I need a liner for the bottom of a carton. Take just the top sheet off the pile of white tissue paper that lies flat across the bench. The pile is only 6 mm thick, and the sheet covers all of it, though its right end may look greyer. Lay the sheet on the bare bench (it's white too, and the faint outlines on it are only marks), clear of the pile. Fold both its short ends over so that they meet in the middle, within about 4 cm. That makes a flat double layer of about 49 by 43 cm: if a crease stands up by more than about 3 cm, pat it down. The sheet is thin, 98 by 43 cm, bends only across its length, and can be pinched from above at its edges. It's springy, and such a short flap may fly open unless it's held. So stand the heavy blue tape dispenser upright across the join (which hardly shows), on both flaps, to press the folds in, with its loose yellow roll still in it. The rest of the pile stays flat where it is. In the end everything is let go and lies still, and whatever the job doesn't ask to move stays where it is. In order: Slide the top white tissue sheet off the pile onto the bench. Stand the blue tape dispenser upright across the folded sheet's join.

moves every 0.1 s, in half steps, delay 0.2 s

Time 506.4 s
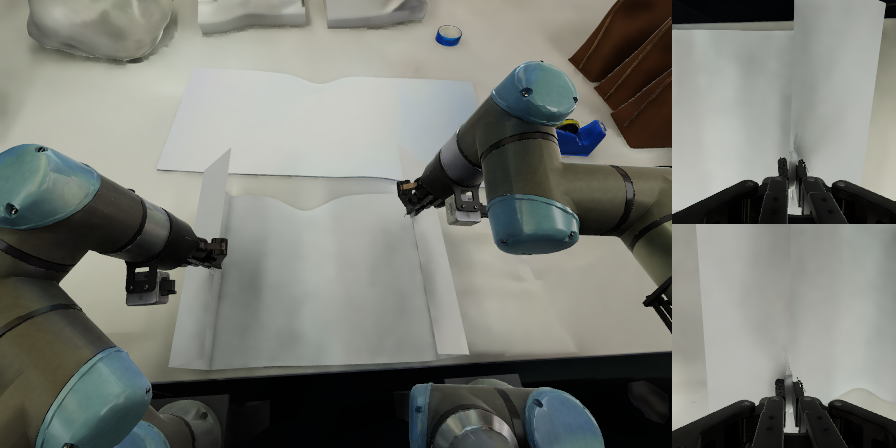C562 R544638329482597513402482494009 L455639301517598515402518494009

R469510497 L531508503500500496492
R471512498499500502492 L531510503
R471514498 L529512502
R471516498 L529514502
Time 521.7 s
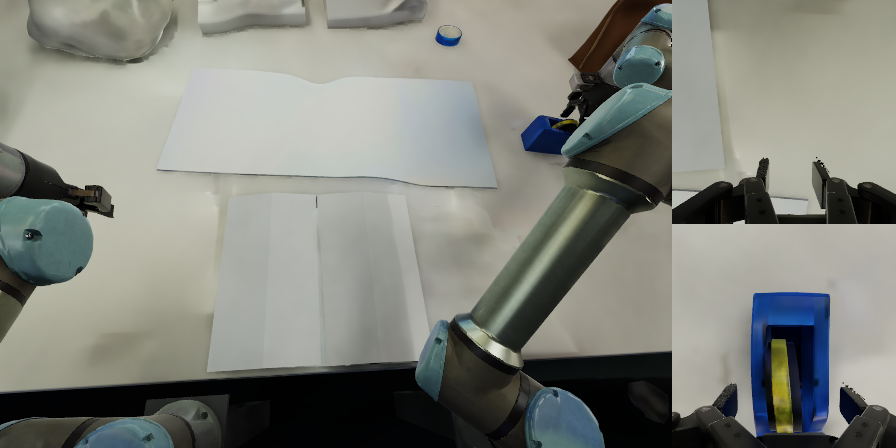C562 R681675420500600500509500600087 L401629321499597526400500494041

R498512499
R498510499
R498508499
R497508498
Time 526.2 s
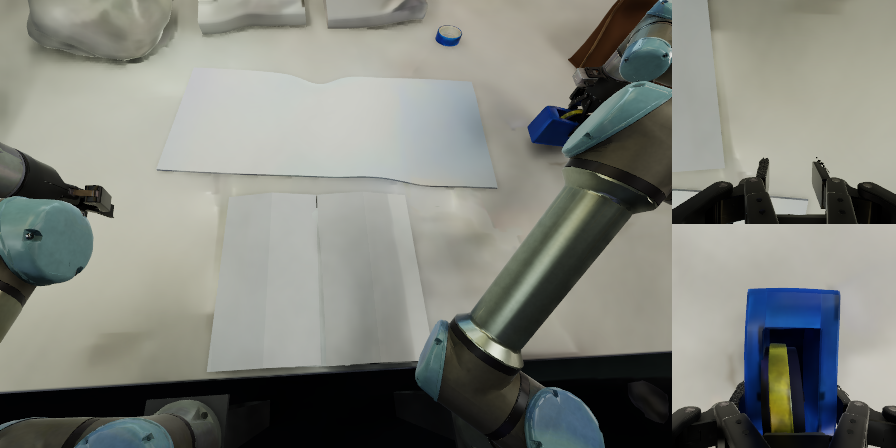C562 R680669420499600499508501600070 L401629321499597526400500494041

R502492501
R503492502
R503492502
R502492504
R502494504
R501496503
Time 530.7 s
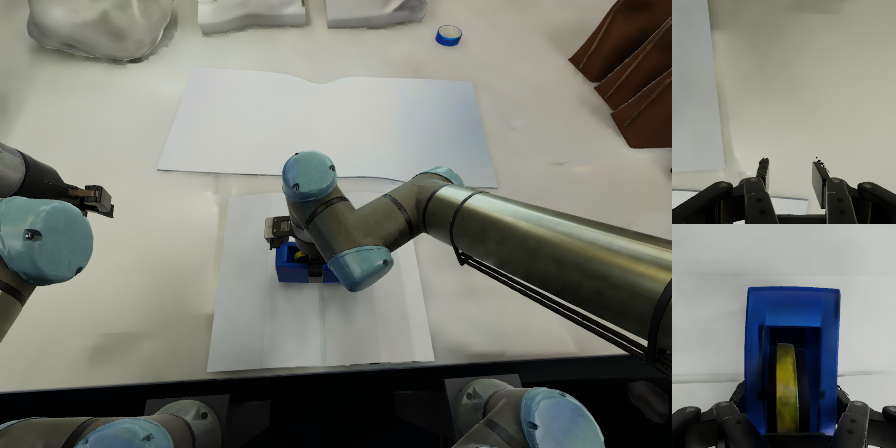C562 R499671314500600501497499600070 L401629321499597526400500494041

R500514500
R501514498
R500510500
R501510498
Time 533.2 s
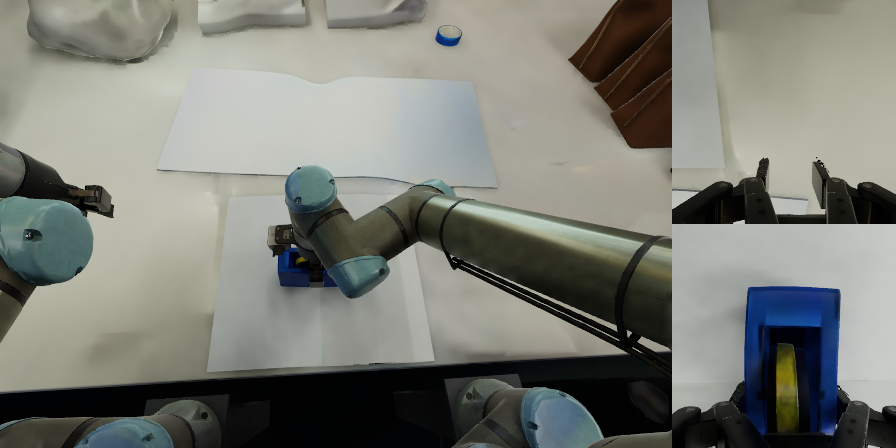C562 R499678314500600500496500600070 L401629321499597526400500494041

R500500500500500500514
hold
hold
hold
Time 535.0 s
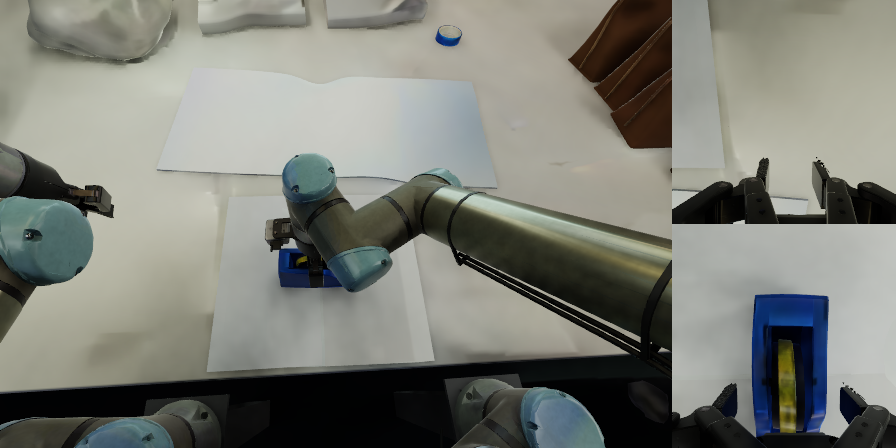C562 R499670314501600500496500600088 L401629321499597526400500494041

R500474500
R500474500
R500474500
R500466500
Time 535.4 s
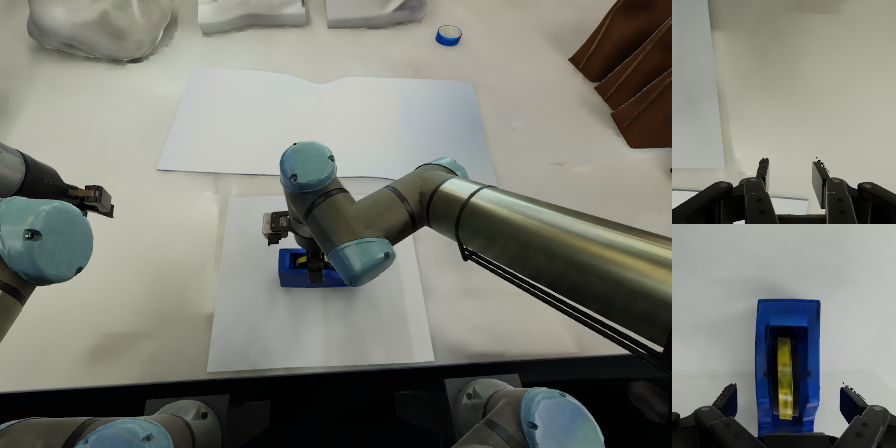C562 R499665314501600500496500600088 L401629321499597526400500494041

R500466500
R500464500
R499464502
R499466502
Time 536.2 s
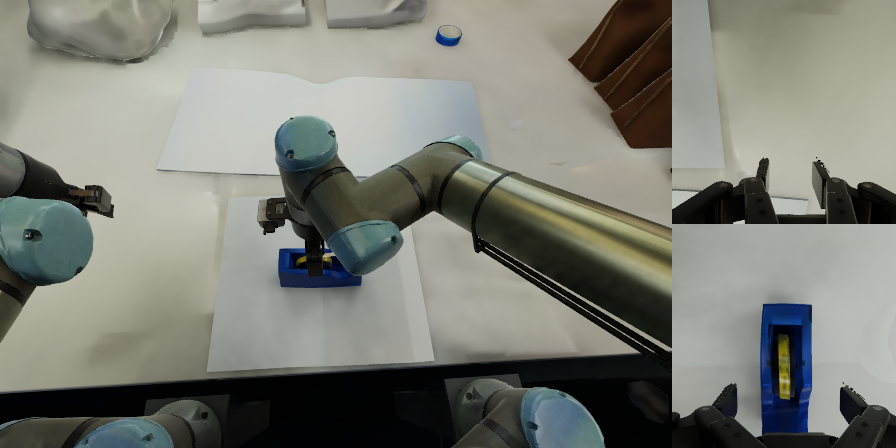C562 R499654314500600500496500600088 L401629321499597526400500494041

hold
hold
hold
hold
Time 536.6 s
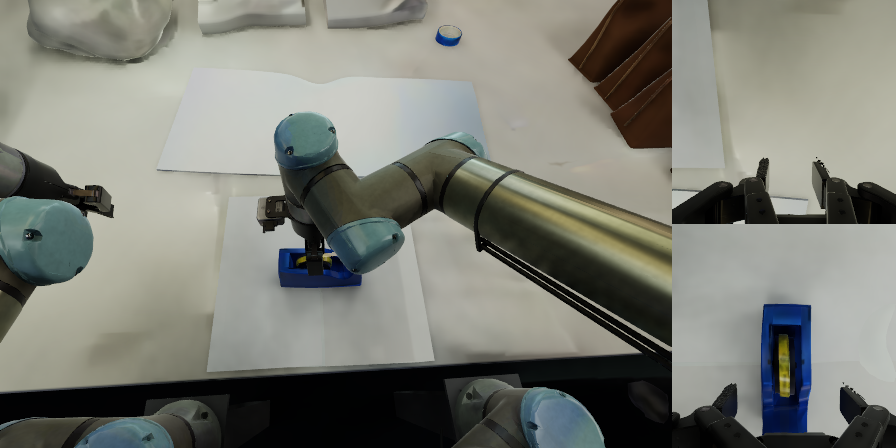C562 R499653314500600500496500600088 L401629321499597526400500494041

hold
hold
hold
hold
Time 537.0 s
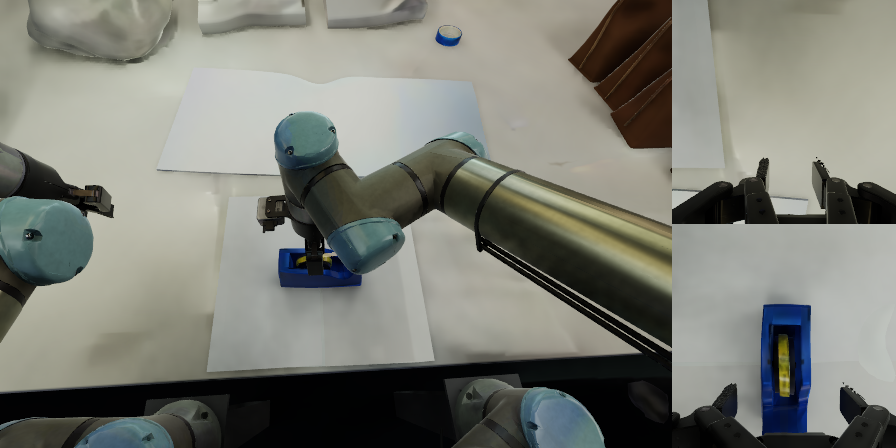C562 R499653314500600500496500600088 L401629321499597526400500494041

hold
hold
hold
hold
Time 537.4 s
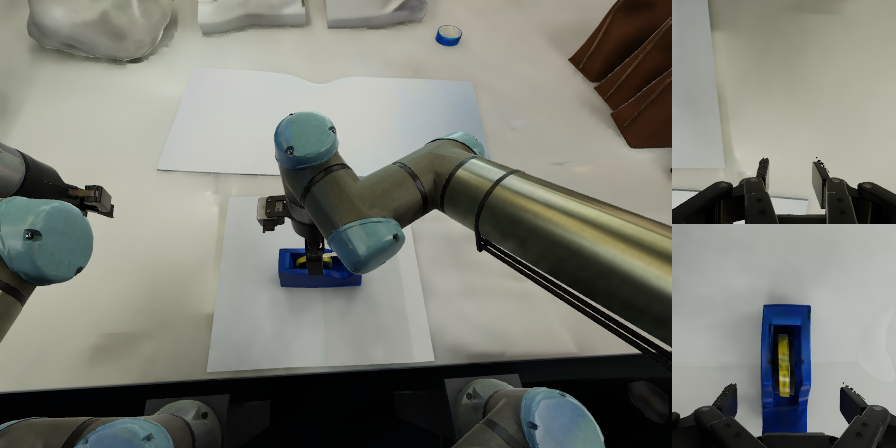C562 R499653314500600500496500600088 L401629321499597526400500494041

done
